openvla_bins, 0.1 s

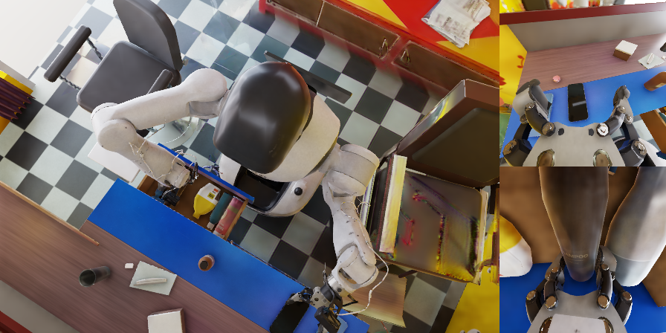R -290 49 1371, -4 12 99, -86 -50 2, 56. L 160 479 955, -68 73 12, -72 -69 12, 120. Camera 2112, 0 -19 -98

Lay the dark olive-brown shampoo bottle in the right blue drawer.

128 128 128 128 128 128 33 128 128 128 128 128 128 255
